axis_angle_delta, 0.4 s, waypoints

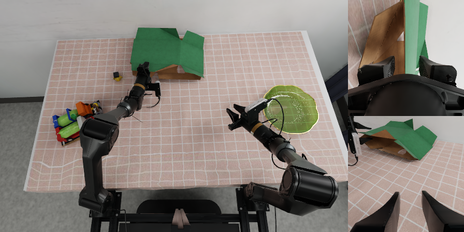R 334 -240 116, 79 46 -41, 50 -87 0, 30. L 575 120 88, 94 -21 -27, 27 -3 96, 39. Camera -6 1 915, 37 0 -93, -4 -100 -2

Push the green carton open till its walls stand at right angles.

right gripper: 3.0
left position: 0.9 0.1 -0.8; rotation: 0.44 0.90 0.03 1.4; gripper: 0.0
